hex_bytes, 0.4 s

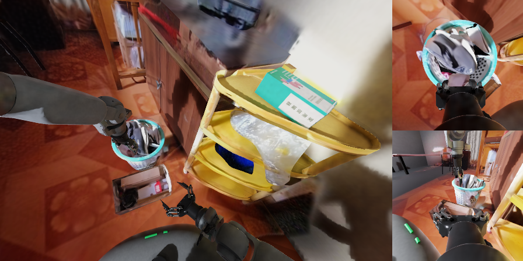R 5 654 155, -68 46 57, 64 0 77, 96. L -215 677 343, 2 100 5, 95 0 -32, 69. Camera 909, 15 79 59, 98 -18 0

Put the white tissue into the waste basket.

7837E689F7C37B8811000804800803800800800732
